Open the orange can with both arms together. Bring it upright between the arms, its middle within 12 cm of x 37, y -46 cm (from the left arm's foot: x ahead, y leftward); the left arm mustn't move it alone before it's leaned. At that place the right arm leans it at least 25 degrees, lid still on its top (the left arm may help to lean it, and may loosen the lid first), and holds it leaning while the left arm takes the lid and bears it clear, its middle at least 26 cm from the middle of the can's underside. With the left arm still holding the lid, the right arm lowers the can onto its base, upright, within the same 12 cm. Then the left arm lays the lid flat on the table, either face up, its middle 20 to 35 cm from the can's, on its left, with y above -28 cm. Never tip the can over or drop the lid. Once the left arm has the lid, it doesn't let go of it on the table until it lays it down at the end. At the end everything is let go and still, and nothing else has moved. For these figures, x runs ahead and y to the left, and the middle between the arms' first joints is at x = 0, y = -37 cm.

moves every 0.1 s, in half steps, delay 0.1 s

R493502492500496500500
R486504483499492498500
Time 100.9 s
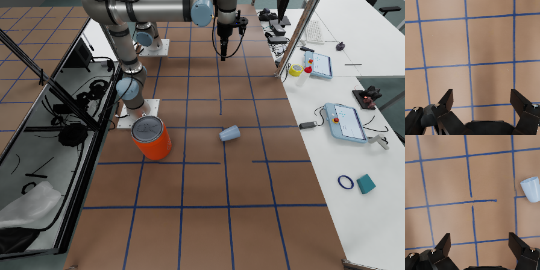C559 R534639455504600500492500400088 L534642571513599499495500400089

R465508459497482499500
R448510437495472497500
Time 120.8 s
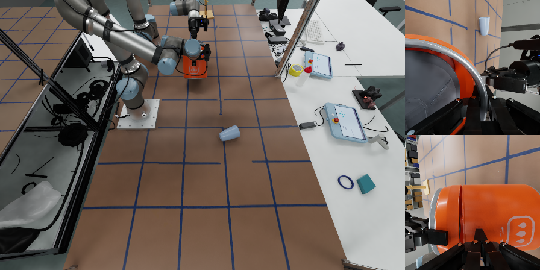C559 R493671502499567574500574433000 L494662509500549413501413451011

L499480521515500499490
L501478527520500498490
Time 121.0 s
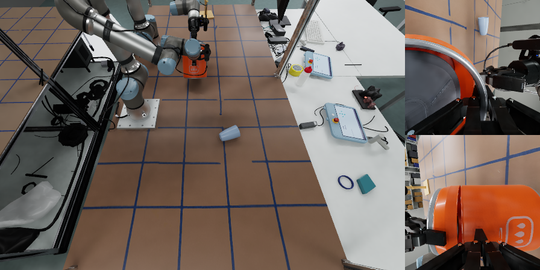C559 R493671503499567574500574433000 L493662510500548413501413452011

L499470536518500498490
L499460542516500499490
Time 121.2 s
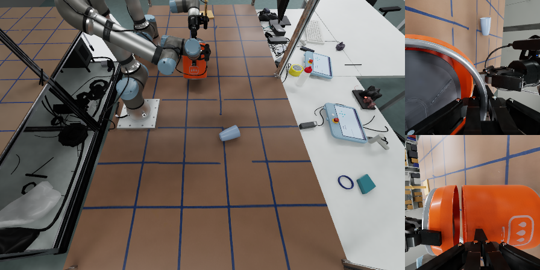C559 R493671503499567574500574433000 L493660511500552415501415448011

L500448551510500499490
L500438559506500500490
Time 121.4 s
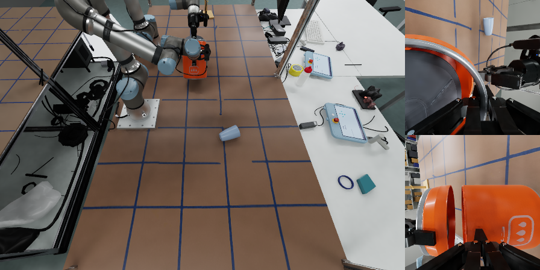C559 R493671503499567574500574433000 L493658514500555417501417445011

L500434559
L500432559
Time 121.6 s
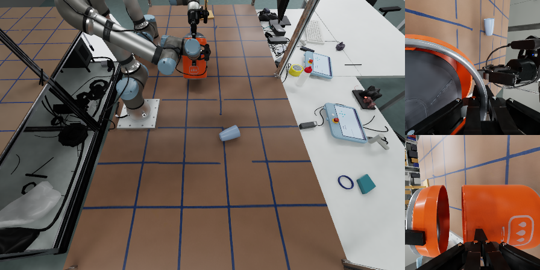C559 R493671503499567574500574433000 L493655517500557418501418443011

L500442551
L499450542
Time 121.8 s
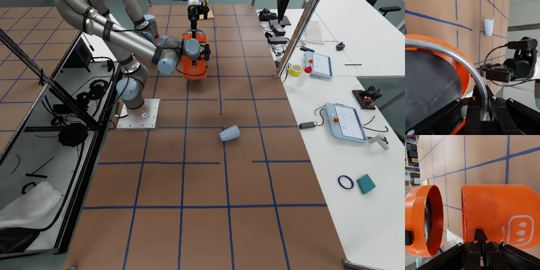C559 R493671503499567574500574433000 L493651520500557418501418443011

L499466528
L499478517
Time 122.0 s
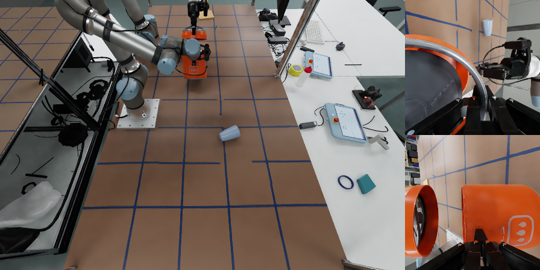C559 R493671503499567574500574433000 L493648523500557418501418443011

L499488511
L500492506
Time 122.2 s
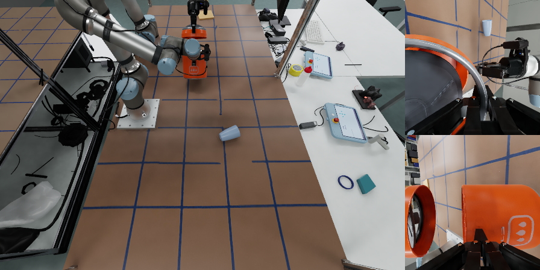C559 R493671503499567574500574433000 L493646524500557418501418443011

L501496504
hold
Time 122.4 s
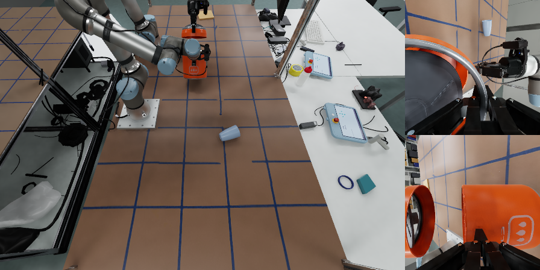C559 R493671503499567574500574433000 L493646525500557418501418443011

hold
hold
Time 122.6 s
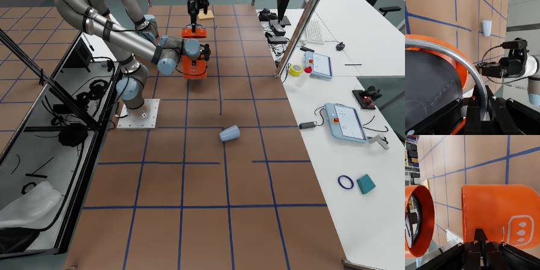C559 R493671503499567574500574433000 L493646525500557418501418443011

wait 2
R501496508497500499514 L499508509506500500490
R501492515496500499509 L498516520510500499490
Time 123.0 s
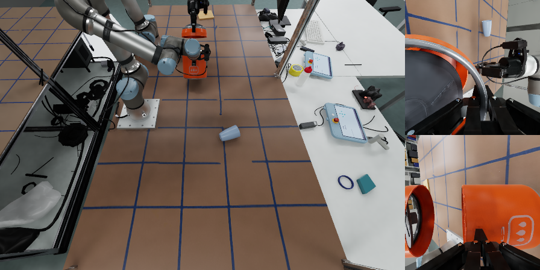C559 R493671503499567574500574433000 L493646525500557418501418443011

R502486525494500500522 L497540547523500501490
R502482531491500499522 L497560575534500500490
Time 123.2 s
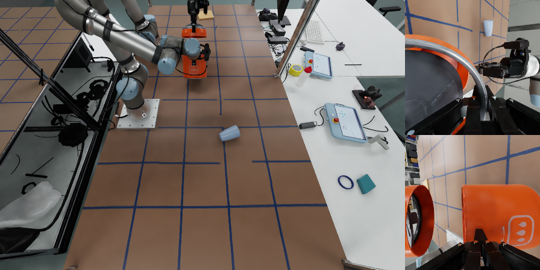C559 R493671503499567574500574433004 L493646526500559419500419441011

R501480535485500499525 L498588608551500500490
R500482538477500499523 L496608634561500501490
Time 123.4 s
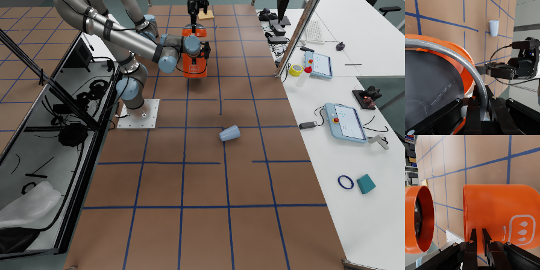C559 R493670505499569573500573431014 L493650530501564423500423436011

R500488532460500500517 L496624653570500502490
R501496523446500501512 L494632666575500503490
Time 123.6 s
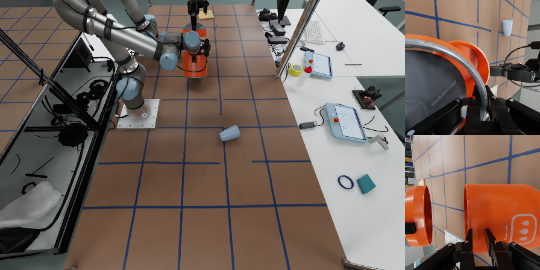C559 R493669507499572570500570428026 L493656537501573431500431427011

R501504516424500500500 L495638657570500502490
R502508512407498499500 L495640645566500502490
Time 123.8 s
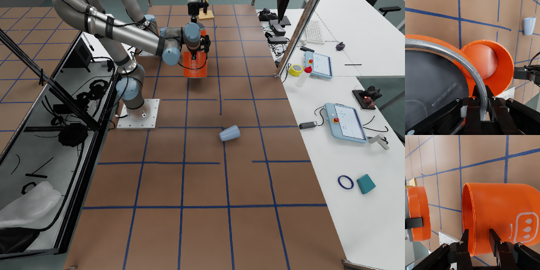C559 R492669509499579562500562421034 L493664547500582443501443418011

R502512508394498497500 L496640615551500500490
R504512505383498496500 L495636588538500500490
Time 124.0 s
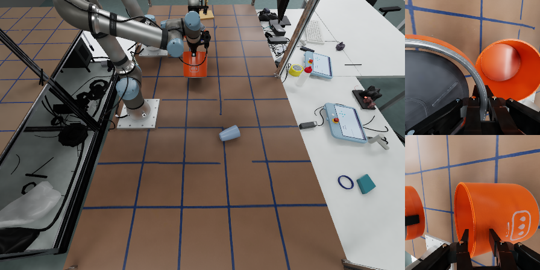C559 R492669510498589546500546411034 L493672556500590456501456410011

R503512501380498495500 L496628558523500501490
R503510497379498496500 L495620537513500502490
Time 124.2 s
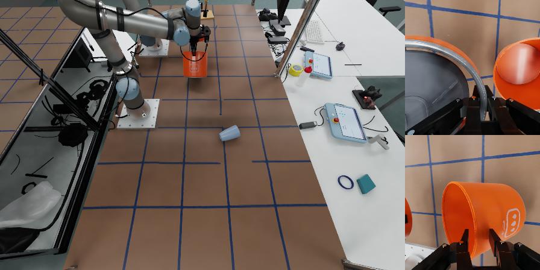C559 R492671510498597524501524403034 L493680562501593464500464407010

R504506492385498496486 L497614522507500502490
R504502488391498496485 L496608514
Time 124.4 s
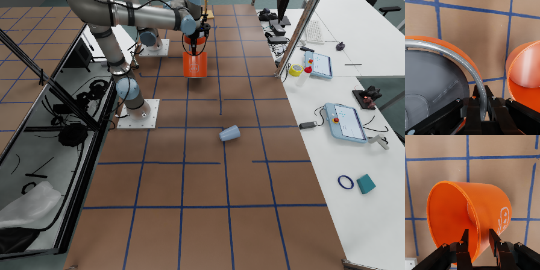C559 R492672510498600498501498400034 L493687564500594467501467406010

R504496486404498496475 L496594508
R503494484415496496475 L496580506
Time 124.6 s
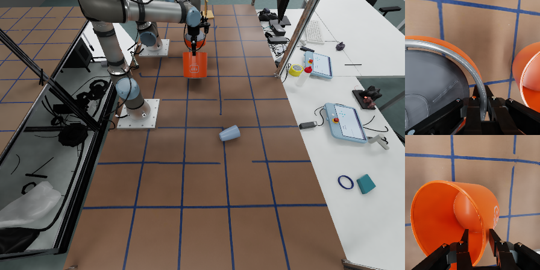C559 R492672509498597475501475403029 L493694565500595468501468405010

R502492487432498497475 L497556503
R502492487445498499480 L496536501
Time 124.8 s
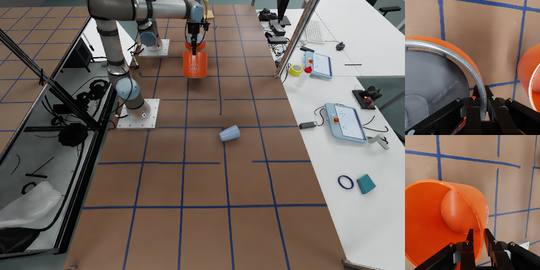C559 R492672508499591458501458409016 L493699566500595468501468405010

R502494493464498499487 L496522501
R503496495477498499491 L498512501
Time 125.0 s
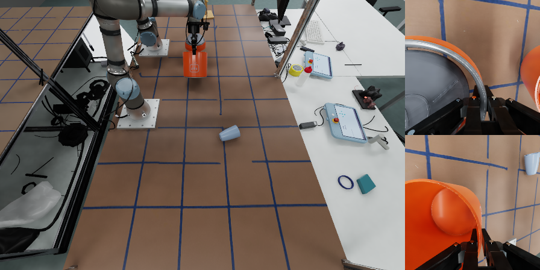C559 R493671507499585447501447415006 L493701566500595468501468405010

R501498497487498500500 L497508499
R502500499494498500500 L497506499
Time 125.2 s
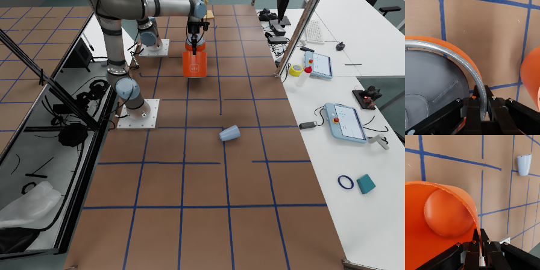C559 R493671506500582442501442418004 L493702566500595468501468405010

L497504499
hold
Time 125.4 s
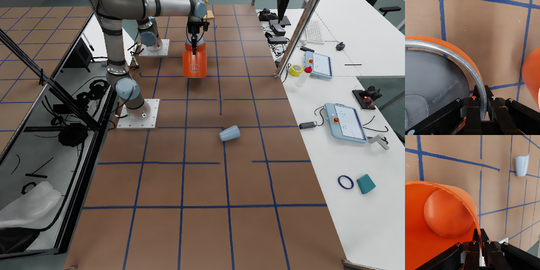C559 R493671506500581441502441419004 L493702566500595468501468405010

hold
hold
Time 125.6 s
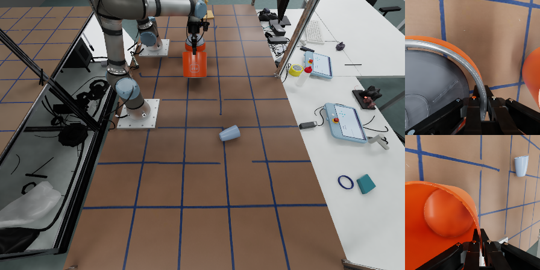C559 R493671506500580441502441420004 L493702566500595468501468405010

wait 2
R500502494504502499496 L499500498
R500502487506502500496 L501502496
R499506473515502499496 L500508487
R499510458521502501496 L500514481
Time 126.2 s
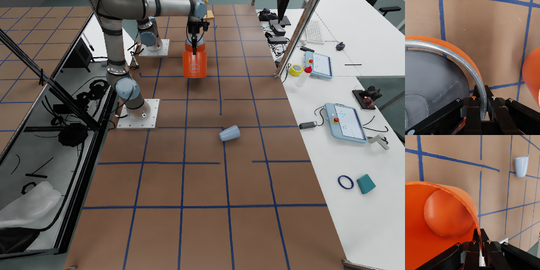C559 R493671506500581441502441419004 L492702566500595468501468405010

R498518442532500500496 L499520473
R498524429538500500496 L500526466
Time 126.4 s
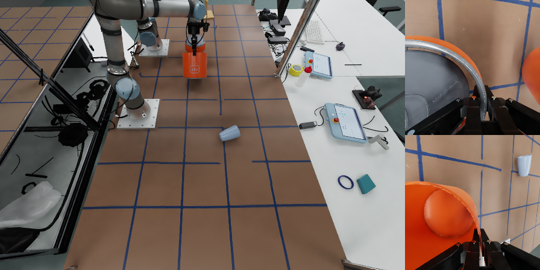C559 R493671504500583444502444417004 L492703565500595468501468405010

R498532418544500500496 L502530461
R498540412551500500496 L501532458
